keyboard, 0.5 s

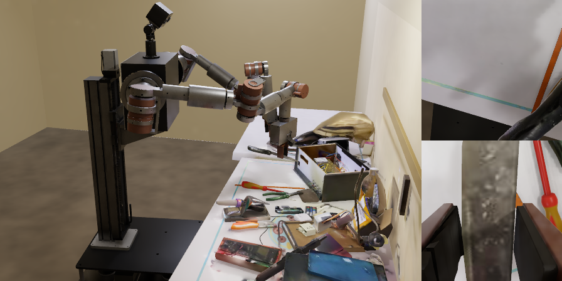R 301 719 1809, 0 100 0, -62 0 -78, 25. L 262 664 1938, 11 99 -5, 10 -6 -99, 72. Base. Camera 869, 0 34 94, 100 0 0

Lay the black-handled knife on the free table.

R> x25 L> a30 f10 s59 i1 e29 l5
